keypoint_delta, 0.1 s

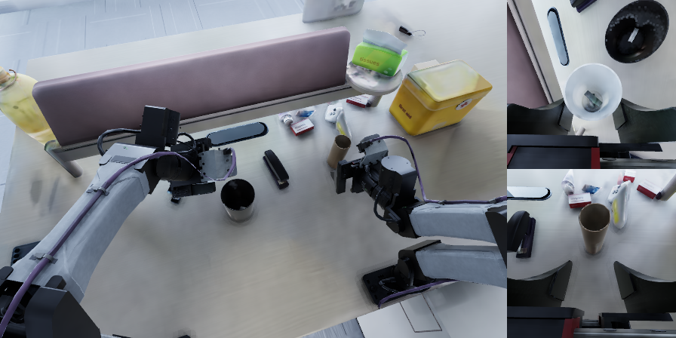R 269 693 424, -28 39 88, 95 -1 31, 86. L -143 588 353, 39 82 43, 11 42 -90, 66. Camera 747, 0 85 52, 100 0 0

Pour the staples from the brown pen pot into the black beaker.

R502502497493496499501498504 L501503493496499493501511485
